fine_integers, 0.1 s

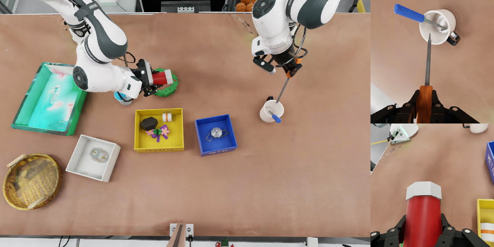R 379 -95 210, -40 56 -72, 92 23 -33, 53. L 375 439 259, 11 54 -83, -78 -47 -41, 21. Camera 860 33 1039, -32 -1 -95, 0 100 -1
37864,-9502,21041,-15784,-17905,-2178,5331,37474,43938,25888,-22942,11602,2077,2128

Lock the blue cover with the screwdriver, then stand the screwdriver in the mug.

37094,-15735,21362,-17525,-18382,-1177,1308,37386,43887,25468,-23027,11684,1923,0
